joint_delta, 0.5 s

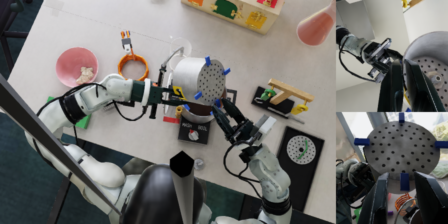R joints -28 -44 -3 -37 92 35 4, 266 -30 284, 47 86 22, 84 -36 -40, 25. L joints -52 88 -34 -26 107 -5 38, 258 47 250, 25 -94 -23, 95 19 26, 5. Camera 87 24 936, 18 7 -98, 38 -92 0

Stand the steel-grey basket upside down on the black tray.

R500501503502491497503475 L500500500500500502500495
